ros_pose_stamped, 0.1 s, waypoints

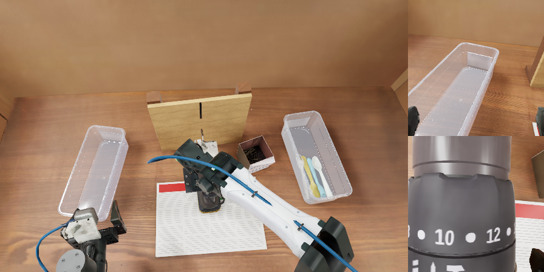R 318 2 170, 35 0 -94, 10 -99 4, 93. L 224 304 208, 95 17 -25, 19 -98 3, 94. Camera 45 21 933, 47 -1 -88, -3 -100 -1
right_pose: {position: {x: 0.3175, y: 0.0024, z: 0.1696}, orientation: {x: 0.983, y: 0.052, z: 0.176, w: 0.009}}
right_gripper: {position: 0.0932}
left_pose: {position: {x: 0.2242, y: 0.3042, z: 0.2080}, orientation: {x: -0.785, y: -0.082, z: -0.612, w: 0.047}}
left_gripper: {position: 0.0937}

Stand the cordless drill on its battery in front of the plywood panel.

right_pose: {position: {x: 0.3007, y: -0.0018, z: 0.2457}, orientation: {x: 0.982, y: 0.045, z: 0.186, w: -0.001}}
right_gripper: {position: 0.0944}
left_pose: {position: {x: 0.2239, y: 0.3046, z: 0.2076}, orientation: {x: -0.784, y: -0.083, z: -0.614, w: 0.046}}
left_gripper: {position: 0.0946}
